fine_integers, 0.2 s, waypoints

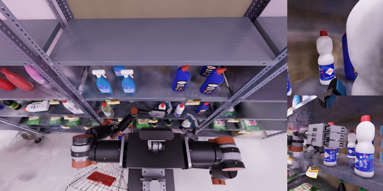R 241 -258 156, 54 84 5, -73 43 53, 121, tips -102 -40 148, -150 -182 138, -123 -202 135, -93 -218 133. L 450 -103 101, 99 -15 -5, -11 -89 43, 36, tips -100 65 136, -97 112 134, -72 130 133, -42 139 125. Camera -104 43 1227, 50 3 -86, 1 -100 -2
24124,-25754,15564,-3608,16142,12313,12121,-10229,-4014,14786,-14976,-18215,13768,-12277,-20225,13458,-9307,-21840,13287,44954,-10283,10086,20025,2999,18335,3609,-9972,6482,13593,-9734,11246,13385,-7194,12982,13294,-4203,13880,12505

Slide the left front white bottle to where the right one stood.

24079,-25775,15617,-3583,16144,12309,12178,-10221,-4002,14789,-15033,-18290,13734,-12324,-20291,13428,-9359,-21919,13255,44942,-10263,10080,20091,3160,18418,4225,-9999,6372,13658,-9873,11469,13500,-7332,13221,13412,-4322,14107,12649
